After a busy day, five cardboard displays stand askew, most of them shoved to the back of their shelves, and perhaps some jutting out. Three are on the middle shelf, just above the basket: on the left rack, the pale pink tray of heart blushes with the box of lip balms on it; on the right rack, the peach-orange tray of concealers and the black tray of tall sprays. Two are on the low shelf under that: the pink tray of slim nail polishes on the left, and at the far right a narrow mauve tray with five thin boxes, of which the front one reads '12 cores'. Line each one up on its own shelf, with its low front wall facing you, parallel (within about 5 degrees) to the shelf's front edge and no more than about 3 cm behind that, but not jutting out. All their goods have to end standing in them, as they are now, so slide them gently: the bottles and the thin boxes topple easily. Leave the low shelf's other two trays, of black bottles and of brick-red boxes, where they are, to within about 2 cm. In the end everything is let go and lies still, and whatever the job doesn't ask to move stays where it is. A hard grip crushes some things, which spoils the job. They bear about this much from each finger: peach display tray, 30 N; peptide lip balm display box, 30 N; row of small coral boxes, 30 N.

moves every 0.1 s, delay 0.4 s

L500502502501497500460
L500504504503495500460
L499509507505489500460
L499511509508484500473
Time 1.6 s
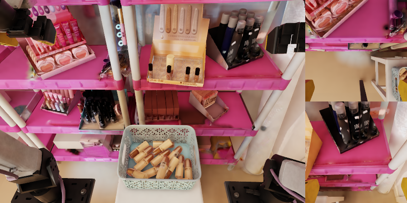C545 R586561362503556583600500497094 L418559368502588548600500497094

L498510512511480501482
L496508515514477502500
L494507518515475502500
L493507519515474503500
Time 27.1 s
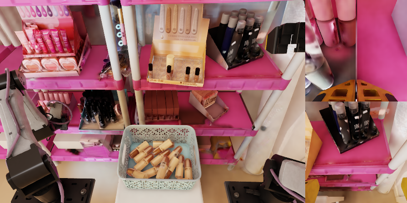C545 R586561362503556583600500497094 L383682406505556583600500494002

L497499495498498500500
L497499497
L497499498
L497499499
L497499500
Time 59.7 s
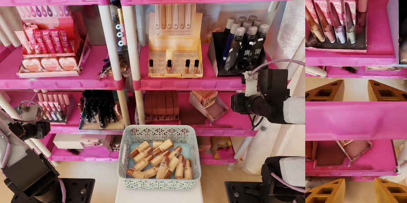C545 R575625368501568574600499500033 L376659376502565576600500498026

R475515511508466502500
R477514515511466503500
R481526516509465503500
R478513516511468504500
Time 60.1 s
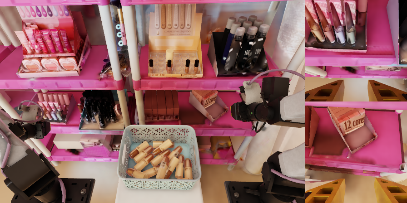C545 R578636368493573568599500511033 L376659376502565576600500498026

R479506526517468504500
R481507531521468506500
R483516530519468507500
R479510523518470506500
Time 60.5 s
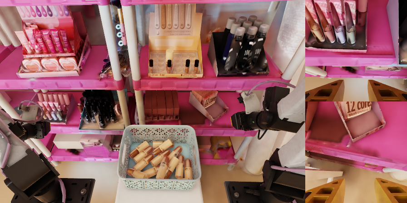C545 R580648367484576563598502522033 L376659376502565576600500498026

R477501523520471506500
R475498522520472507500
R477501519519474508500
R476502514517475508500
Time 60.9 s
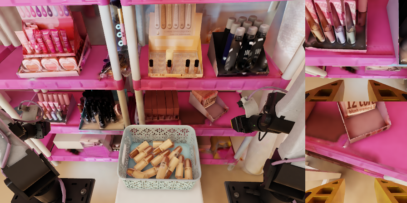C545 R583656373476573564595503532033 L376659376502565576600500498026

R474499511516476508500
R473496509515477507500
R473495508514478507500
R473496506513479507500
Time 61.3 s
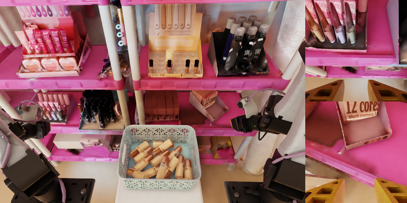C545 R585660378471567568592501539033 L376659376502565576600500498026

R474498505513479508500
R474499504513479508500
R474498503513479508500
R473495502512480507500
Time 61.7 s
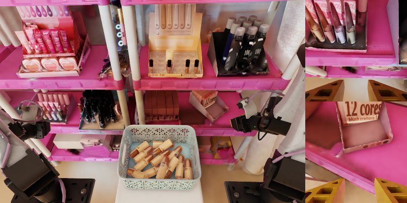C545 R585661381467564569591501542033 L376659376502565576600500498026

R472492500512480506500
R472491500511481506500
R472492499511481506500
R472492499511482507500
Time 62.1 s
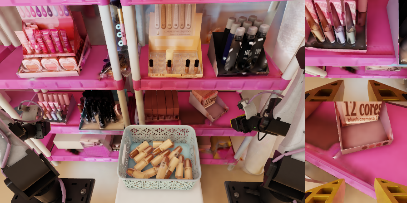C545 R586663382465563570590501544033 L376659376502565576600500498026

R473492499510483507500
R475490498509485507500
R480488499508487506500
R484489500506490506500
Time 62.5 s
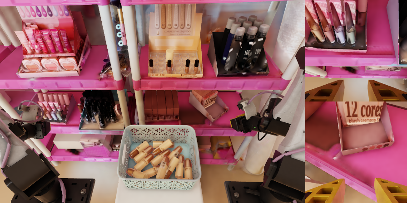C545 R585664382463561570588500547033 L376659376502565576600500498026

R486491499504492506500
R489494498502495506500
R491496497501496505500
R494498498500498503500
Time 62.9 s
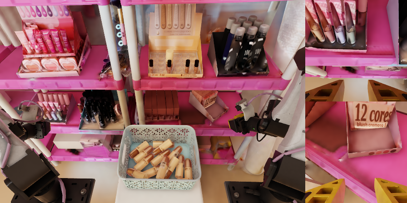C545 R582663382457557570584498554033 L376659376502565576600500498026

R496500498
R498501498
R499501498
R499501498
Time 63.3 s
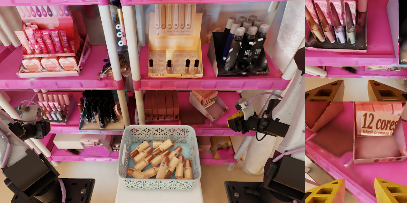C545 R580661382451553569582500558033 L376659376502565576600500498026

R499501499
hold
hold
hold
hold
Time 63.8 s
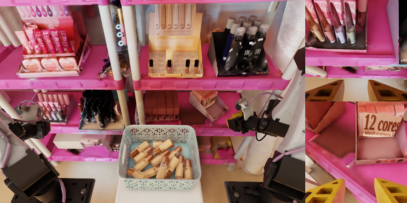C545 R579661382451553569581500558033 L376659376502565576600500498026

R497505505
R493509510499501501500
R487517520499502501500
R485521529499503501500
R489517528500504500500
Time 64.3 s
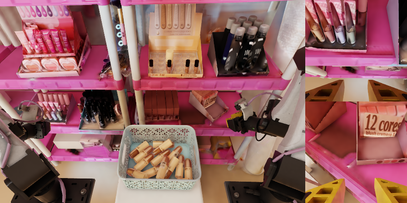C545 R579661382450553569581501558033 L376659376502565576600500498026

R489514531501505500500
R490512533502505500500
R492511530502505500500
R492509527501504500500
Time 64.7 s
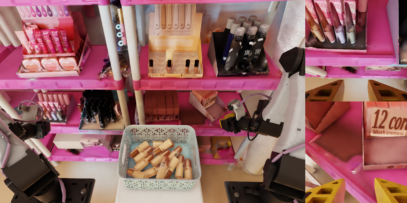C545 R572668387448554566580505560033 L376659376502565576600500498026

R494507523501504499500
R494507523502504499500
R497506516501504499500
R498506514501503499500
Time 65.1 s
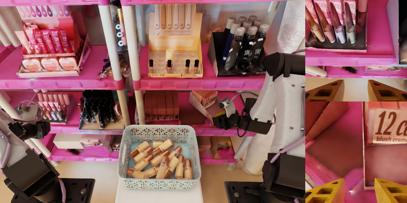C545 R567672395448554566581506559033 L376659376502565576600500498026

R500504513501503499500
R499503515502503499500
R498504512501502499500
R499504509
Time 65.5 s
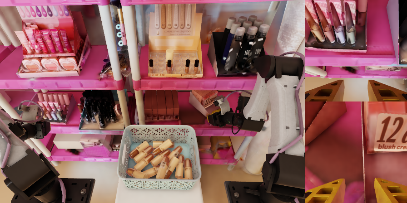C545 R564674399449554566581507558033 L376659376502565576600500498026

R500504509
R499505510
R499506509
R500505506
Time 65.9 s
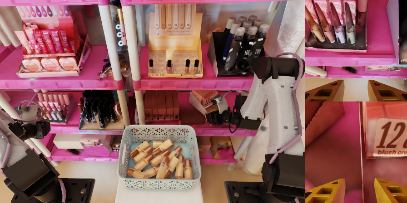C545 R562675402449554567582506557033 L376659376502565576600500498026

R502504504
R503503503
R503503503
R503503503
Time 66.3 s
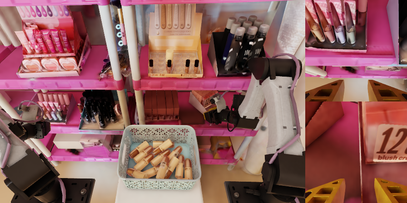C545 R561676404449553567582506557033 L376660376502565576600500498026

R502502503
R502501502
R501500502
hold
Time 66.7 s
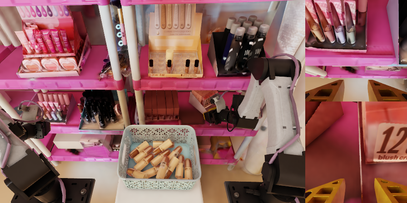C545 R562676404450554568582506557033 L376660376502565576600500498026

hold
hold
hold
R500499500501500500471
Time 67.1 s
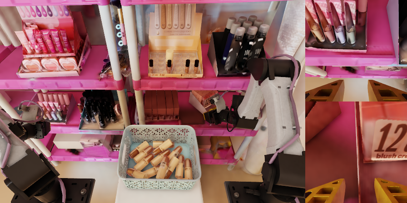C545 R562677405451554568583505556033 L376660376502565576600500498026

R500499500501500500471
R500499500501500500487
hold
hold
hold
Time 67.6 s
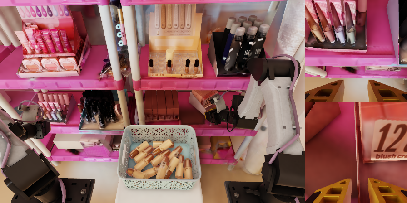C545 R562677405451554568583505556003 L376660376502565576600500498026

R500499499500503500500
R498499498500505500500
R497499497500510500500
R495500496500515500500
R495500496500520501500
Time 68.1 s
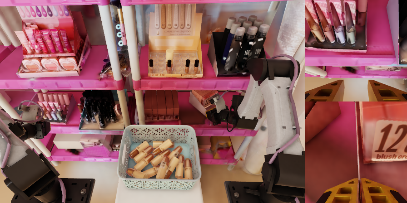C545 R562677405451554568583505556002 L376660376502565576600500498026

R496500496500524501500
R499499498500524501500
R503499499500523501500
R506500500500522501500
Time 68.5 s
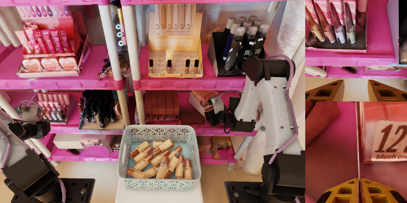C545 R559677403458554573588503548002 L376660376502565576600500498026

R508500500500521501500
R508500500500524500500
R508500499499528500500
R509500498499529500500
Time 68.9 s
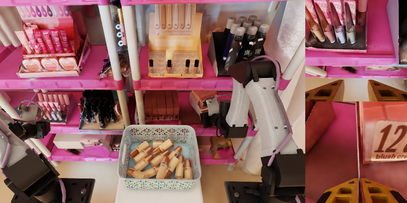C545 R555677401471554579595504532002 L376660376502565576600500498026

R511500498500529500500
R515500498500525500500
R516500499500521499500
R517500499499516499500
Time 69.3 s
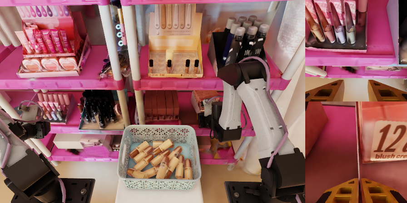C545 R553677401485554583599504515003 L376660376502565576600500498026

R515501500499512499500
R514501500499510499500
R513501500499508498500
R512501500499507498500
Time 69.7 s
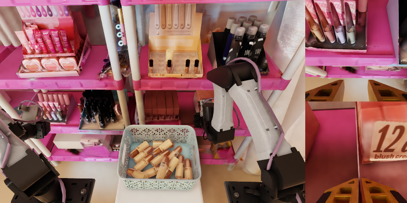C545 R552676400497553585600504501003 L376660376502565576600500498026

R510501500499506498500
R507500500499504499500
R505501500499503499500
R503500500
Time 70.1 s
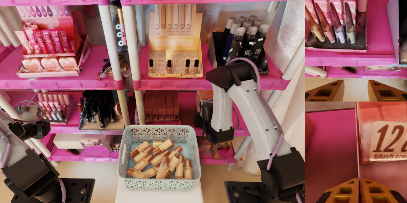C545 R554676400501553585600504496003 L376660376502565576600500498026

R503501500
R502500499
hold
hold
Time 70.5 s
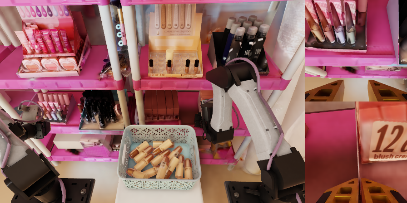C545 R555676401505553585600504492003 L376660376502565576600500498026

hold
hold
hold
hold
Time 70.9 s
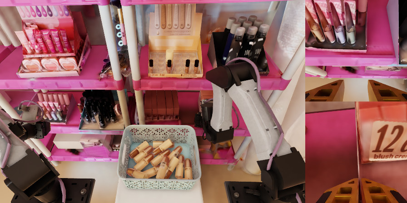C545 R555676401505554584600503492003 L376660376502565576600500498026

R500500501500499500535
R500500501500499500535
R497498502501498501520
R491495505503496502500
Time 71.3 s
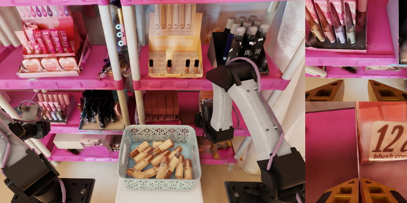C545 R555676401505554584600503492003 L376660376502565576600500498026

R490494505503496502500
R490494505503496502500
R487491508505495503500
R484487511506494504500
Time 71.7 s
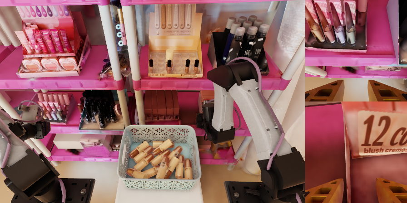C545 R558678399509556582599501489037 L376660376502565576600500498026

R487482509505495503500
R490479504504496502500
R492471493501498501500
R493466482498498500500
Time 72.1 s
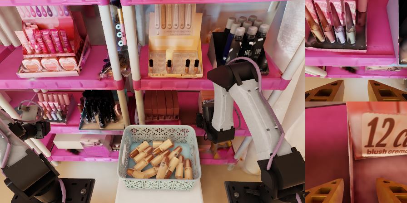C545 R557677400506555584600503491037 L376660376502565576600500498026

R495473470495499500500
R497483462492500500500
R500495455489501499500
R501502465491502499500
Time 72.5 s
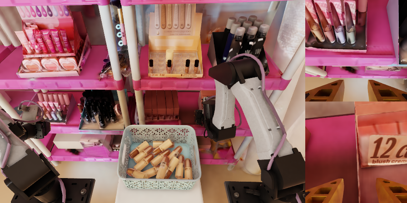C545 R555669399503553585600505493037 L376660376502565576600500498026

R504497467493502499500
R507491467494503499500
R509486462494503499500
R507489471495502499500
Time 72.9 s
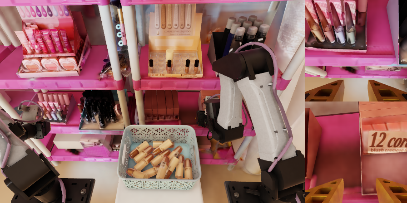C545 R554663387502559580600504495037 L376660376502565576600500498026

R506492477496502499500
R506495480496502499500
R507495478496502499500
R506496480496502498500
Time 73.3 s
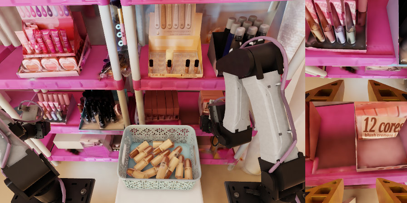C545 R556659377503563578600504493037 L376660376502565576600500498026

R506498483497502498500
R504499487497501498500
R505498485497501499500
R505495484
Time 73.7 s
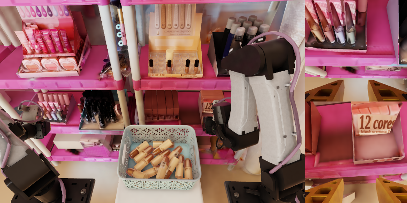C545 R558656372504564576600504492037 L376660376502565576600500498026

R504496487
R503500490
R502504493497501499500
R501504495497501499500
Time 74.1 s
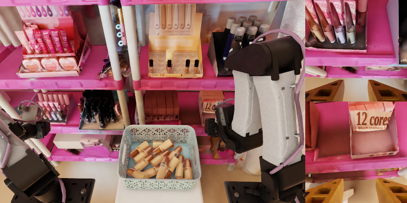C545 R559654370504565576600503492037 L376660376502565576600500498026

R501504495497501499500
R501504495
R501503496
R501503497
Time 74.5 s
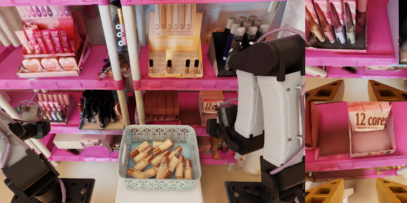C545 R559653368504565576600504492037 L376660376502565576600500498026

R501502498
hold
hold
hold
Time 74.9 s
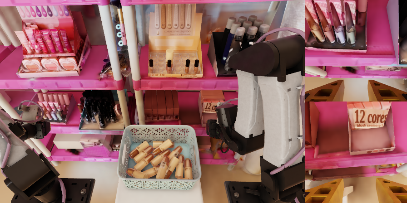C545 R559653367505566575600503491037 L376660376502565576600500498026

hold
hold
hold
hold
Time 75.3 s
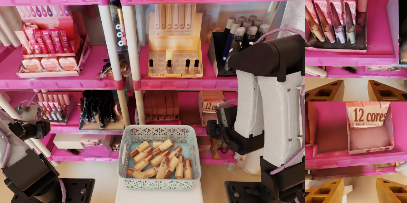C545 R559653367505567574600502491037 L376660376502565576600500498026

hold
hold
hold
hold
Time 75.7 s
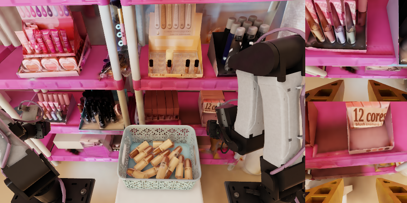C545 R559653366505567574600502491037 L376660376502565576600500498026

hold
hold
hold
hold
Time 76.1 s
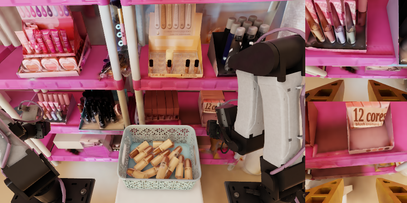C545 R559653366505567574600502491037 L376660376502565576600500498026

done
